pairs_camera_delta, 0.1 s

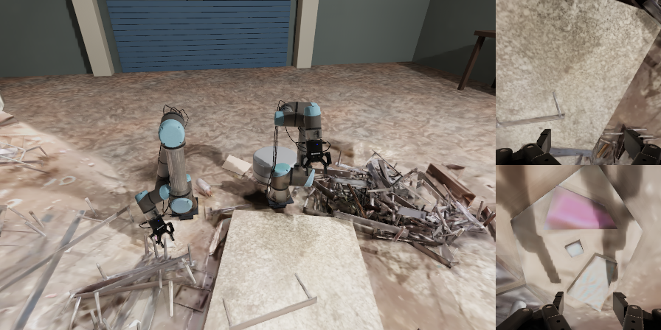R -448 440 1529, 44 89 14, 62 -41 67, 63. L 324 49 1288, 8 99 6, 99 -9 13, 87. Camera 1206, 0 -85 -53

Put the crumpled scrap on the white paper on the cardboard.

R: position x=-3 y=-2 z=+0 rotation rx=+0.0 ry=-0.1 rz=+0.2 grip=+1 | L: grip=+1
